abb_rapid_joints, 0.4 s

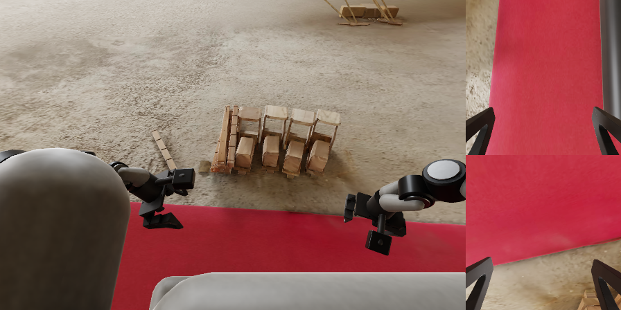R joints -23 80 -48 -115 -58 -30 -49, 369 -298 159, 7 -3 -100, 39 92 0, 89. L joints -14 90 -36 -133 16 11 -46, 370 189 238, 2 -53 -85, -100 -1 -2, 89. Torso joints 14. Base. Camera 65 60 740, 70 0 -71, 0 -100 0
T_ROB_R: MoveAbsJ [-22.9,79.6,-48.4,-115.1,-57.6,-29.6,-48.7], vmax, fine, tool0;
T_ROB_R: g_MoveTo 88.9;
T_ROB_L: MoveAbsJ [-13.7,90.2,-35.8,-133.1,15.8,10.6,-46.2], vmax, fine, tool0;
T_ROB_L: g_MoveTo 89.1;
Set_torso [14.4];
Set_base [0.0,0.0,0.0];

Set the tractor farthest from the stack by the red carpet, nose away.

Set_base [19.8,-0.2,0.1];
